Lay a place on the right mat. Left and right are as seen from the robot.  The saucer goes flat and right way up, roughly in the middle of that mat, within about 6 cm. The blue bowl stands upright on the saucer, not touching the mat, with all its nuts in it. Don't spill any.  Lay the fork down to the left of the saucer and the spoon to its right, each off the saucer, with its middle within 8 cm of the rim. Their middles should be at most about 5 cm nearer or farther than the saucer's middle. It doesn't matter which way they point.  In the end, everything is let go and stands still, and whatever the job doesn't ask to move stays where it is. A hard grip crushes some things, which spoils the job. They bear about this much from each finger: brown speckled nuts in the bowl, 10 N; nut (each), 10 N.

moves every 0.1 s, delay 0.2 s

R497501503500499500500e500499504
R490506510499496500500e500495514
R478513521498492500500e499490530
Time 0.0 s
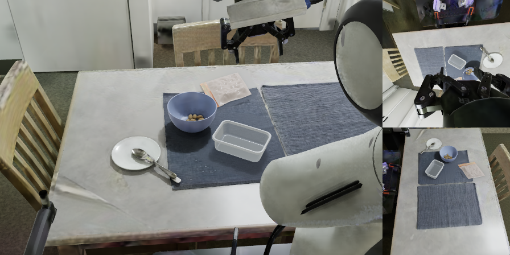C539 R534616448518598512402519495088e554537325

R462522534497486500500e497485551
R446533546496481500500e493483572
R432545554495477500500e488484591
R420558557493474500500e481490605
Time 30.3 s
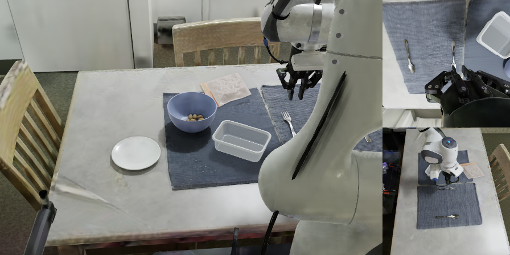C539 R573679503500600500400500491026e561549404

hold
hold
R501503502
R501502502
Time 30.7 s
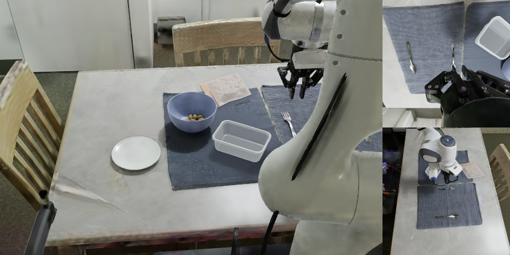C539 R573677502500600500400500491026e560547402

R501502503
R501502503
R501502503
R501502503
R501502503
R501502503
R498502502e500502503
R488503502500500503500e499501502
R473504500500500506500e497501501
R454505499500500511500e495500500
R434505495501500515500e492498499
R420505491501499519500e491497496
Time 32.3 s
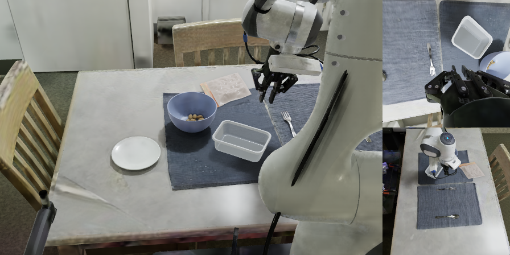C539 R547680499480598499402480492026e557548403

R406491469502503523500e487489485
R410488466503504521500e487488482
R416487463503505520500e487488481
R424487461502505518500e488487480
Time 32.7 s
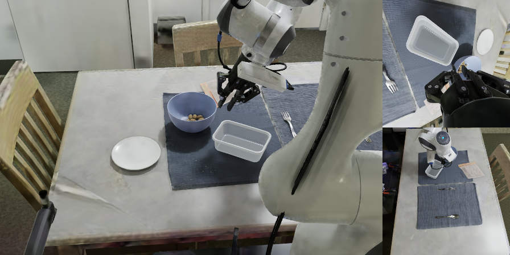C539 R516681492456590498410456494026e553547402

R433487460501506516500e489488480
R443488462501506513500e490488480
R452489464501507511500e491489481
R461491467502506509500e492489482
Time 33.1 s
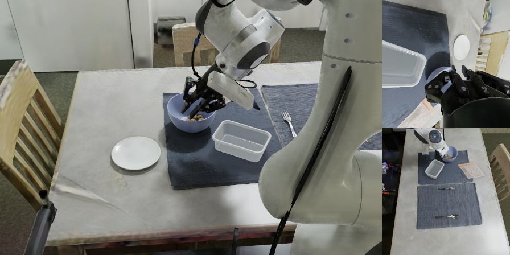C539 R490678481439579498421439498026e549546400

R471492472502506507500e494490483
R481493477502505504500e495491484
R490494484502505502500e497492486
R498494491502504500500e499493487
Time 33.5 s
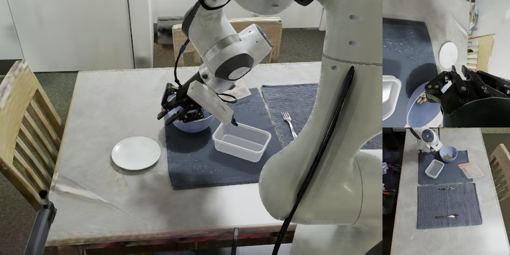C539 R476677472430571500429430502026e547544397

R503495495503503499500
R506495497503503499500
R506495498503503499500
R506495497503502499500
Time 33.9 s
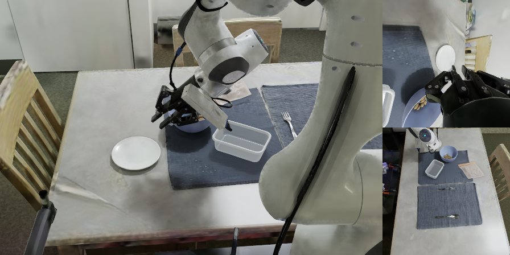C539 R473677469429570500430429504026e546544396

R506496498503502499500
R505496497
R504496498
R503497498
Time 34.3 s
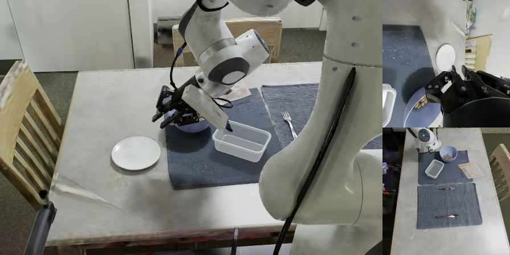C539 R474676469429570502430429503026e546543395

hold
hold
R499501501
R498502502
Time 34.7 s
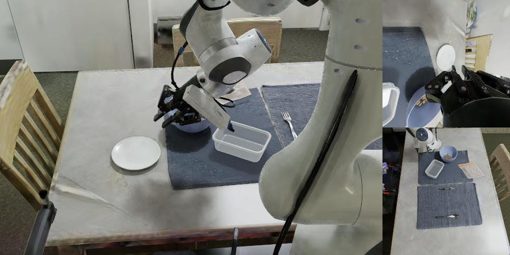C539 R475675468429571504429429503026e546542393

R498502501
R498502502
R498502502
R498502502
R498502502
R498502502
R498517502
R499532502
R499541502
R499549503
R498549504
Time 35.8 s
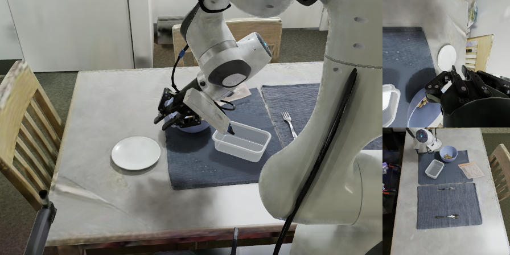C539 R475678468429570504430429503026e546544396

R498544506
R498535506
R499528507
R499523507
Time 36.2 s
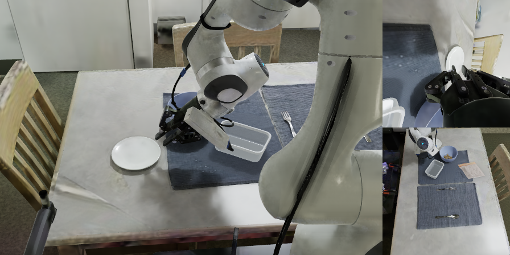C539 R475690467429570503430429503026e546549404

R500519507
R501516506
R501513505
R502512505
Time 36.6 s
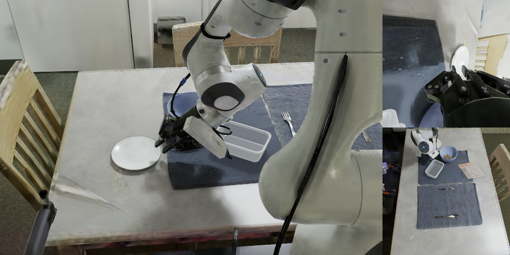C539 R475698467429570503430429503026e546555410

R502512505
R502513505
R502513504
R503511504
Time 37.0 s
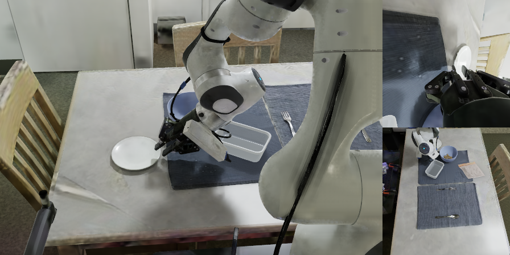C539 R474701468429570503430428503026e546557413

R503508504
R503505504
R503504505
R503503504
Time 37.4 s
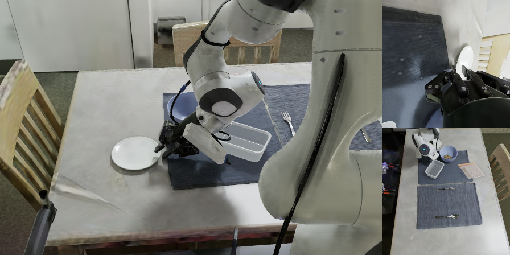C539 R474703467428570503430428503026e546558414

R501502502
hold
R499501499
R499501498
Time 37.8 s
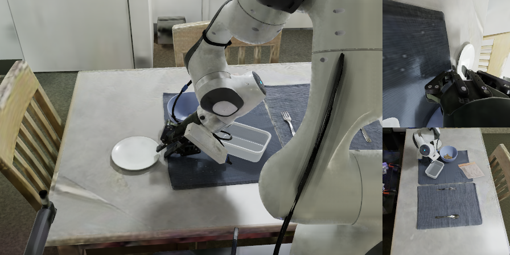C539 R475703469429570504430429503026e546559414

hold
hold
R501501498
R501501498
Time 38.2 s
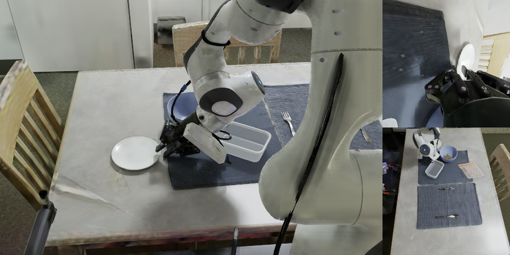C539 R475703469429570504430429503026e546559414

R501501498
R501501498
R501501498
R501499498
R501497498
R497497498
R494497499
R491497499
R489497500
R488497501
R487497502
R490497503
R493497504
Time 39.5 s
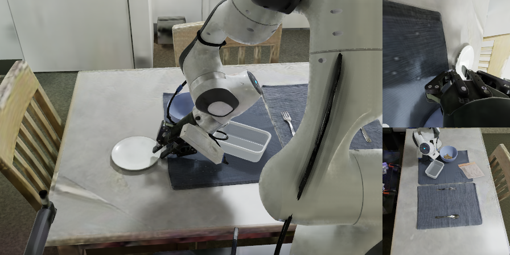C539 R472703468430571503429429502026e544559414

R495497505499502501474
R496497505498502501474
R497497505498502501478
R496496505499502501488
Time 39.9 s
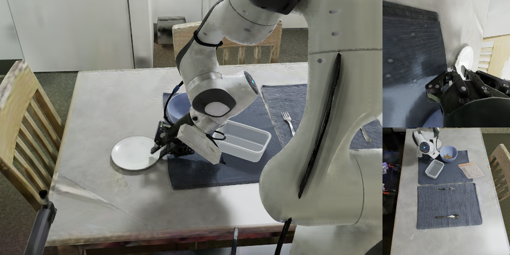C539 R471703468430571503429430502018e543559414

R497496503499501501493
R498497502500500500493
R500489501500500500493
R501480500
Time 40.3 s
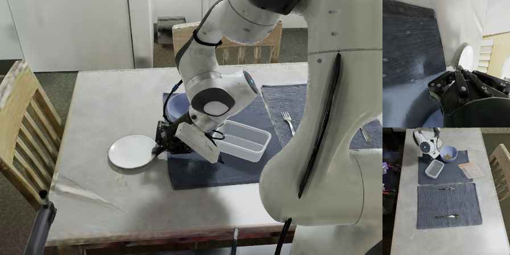C539 R470703469429571504429429504007e543559414

R502467499
R503456498
R505437496
R506423491
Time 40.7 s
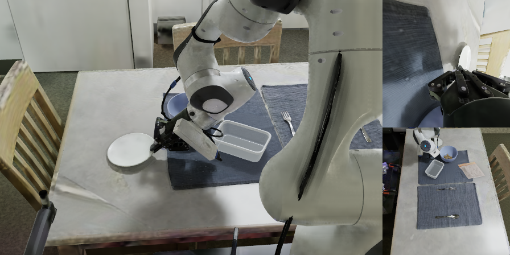C539 R469701470429570504430429505006e543559414

R507412487
R508430484
R509430481
R510429480499497500497
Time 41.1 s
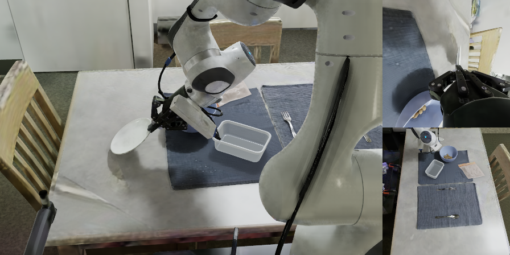C539 R468683474430571506429429505003e544549403

R510423481498497500497
R510439483498497500497
R510459482
R510480481
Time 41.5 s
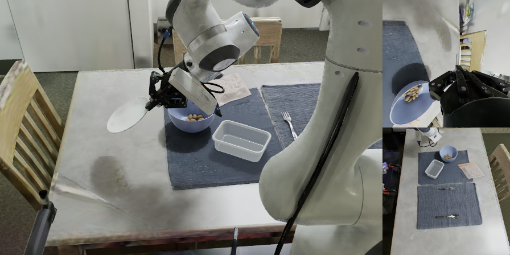C539 R467664473429571506430429504003e545541390

R510493482498498500497
R509498485498497500497
R508497487498497500497
R507494491
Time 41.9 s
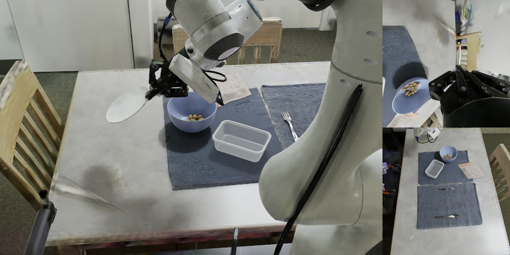C539 R468657472430571506429429504003e545537383

R505493494
R502493497
R500496498
hold
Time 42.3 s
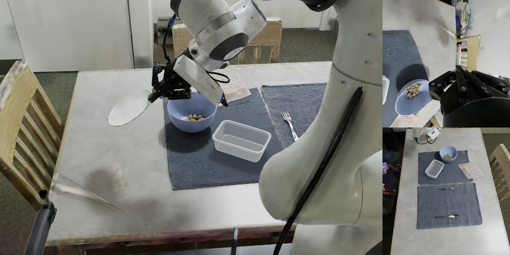C539 R470657469429571503429429504003e546537381

hold
R498502501
R498502501
R498502501
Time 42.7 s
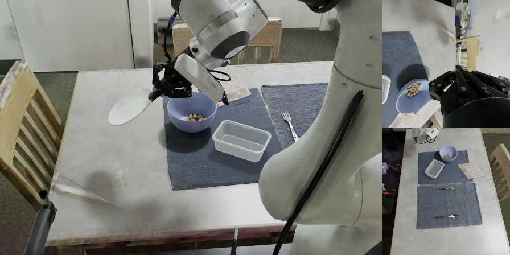C539 R470656468430571503429429503003e546536380

R498502501
R498502501
R498502501
R499502502
R499502502
R499502502
R499502502
R499501503
R499501503
R499500503
R500499503
R500499503
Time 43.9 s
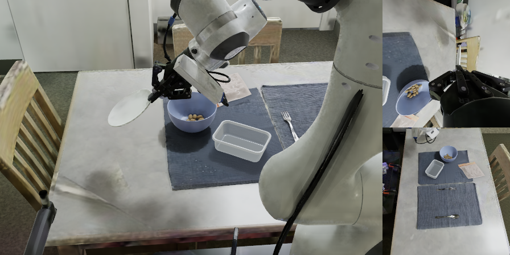C539 R470656468430571503429429504003e546536380

R500500502
hold
hold
hold
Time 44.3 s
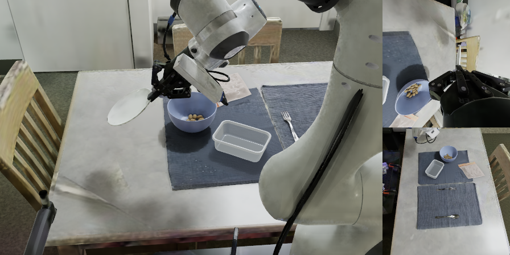C539 R470656469429571503429429504003e546536380

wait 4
R510500512500502501497e503502505
R540501543500506504497e511507521
R590506582501511506497e526516542
R583507574501509506497e525515540
R633517591501512508497e541525555
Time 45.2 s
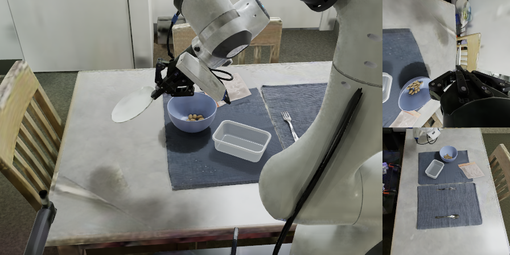C539 R475656474430571506429429506003e547537383

R596516561500507507497e532521543
R649527567501511506497e549532550
R608521544500507504497e537525536
R666532539501510503497e555536539
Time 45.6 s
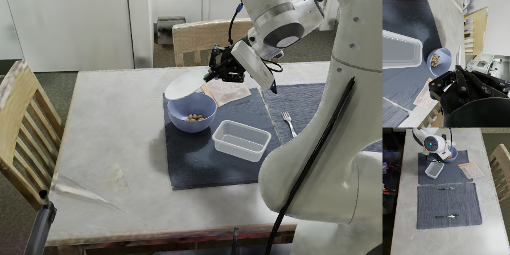C539 R511660499429568518434427515003e556542394

R620524523501506503497e542528528
R668536507500509501497e558538528
R617526500500505501497e543529519
R646534481499506500497e553536516
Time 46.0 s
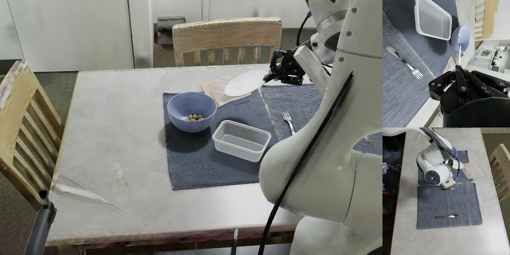C539 R556669510432568527436427523003e569550404

R597523483499503501497e538527511
R606526471498503500497e542529508
R583521471498502500497e535525504
R553513480e524518503
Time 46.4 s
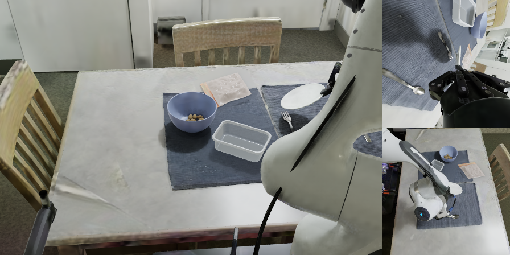C539 R597678506437571532436429531003e582558408

R524505489
R502499498501497503497
R492496501501496503497
R492495500501496503497
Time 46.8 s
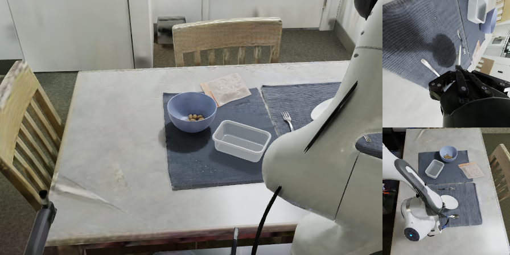C539 R616684500440573534436431535003e589563409

R493495498501497503497
R497497497501498503497
R499498497
R501499498
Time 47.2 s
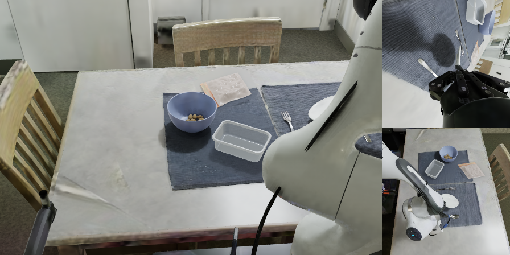C539 R615683501438572532436430533003e589564409

hold
hold
hold
hold
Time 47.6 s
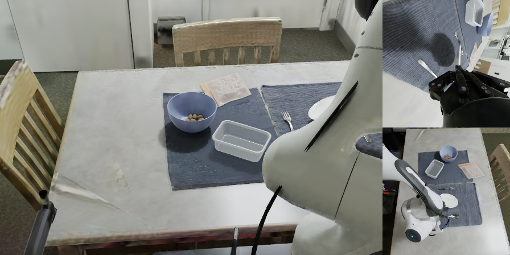C539 R615683500437571532437429532003e590564409

hold
hold
hold
hold
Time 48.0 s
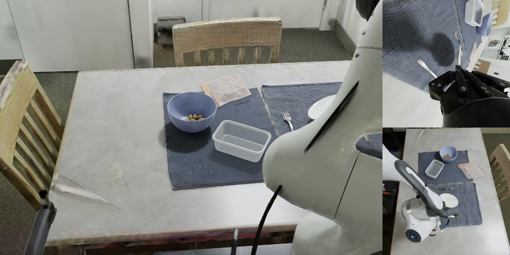C539 R614682500437570532437429532003e590564409

hold
R500512499
R500524499
R500533500
R501538502
R503536504
R504532507
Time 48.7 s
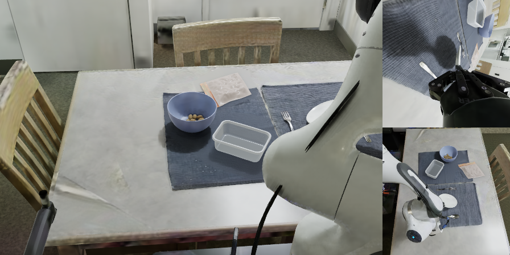C539 R614688499436570531438429532003e591566410

R504528507502502498496
R503529507501502498496
R502525507501503498496
R502521507501503498496
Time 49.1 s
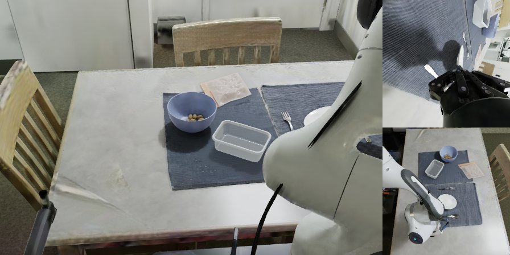C539 R614694498435570530438428531004e593570412

R502517506501503497496
R502515506501503497496
R502514505501503497522
R502514505501503497522
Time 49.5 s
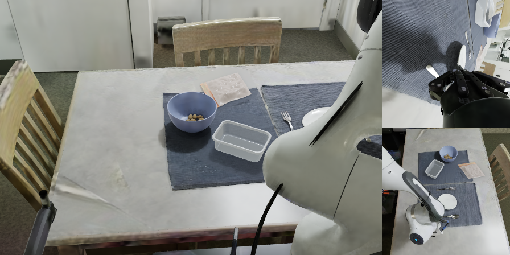C539 R614697499434569530438428531004e594572413

R501512504500502498520
R499505502500501499511
R506494498
R515487495
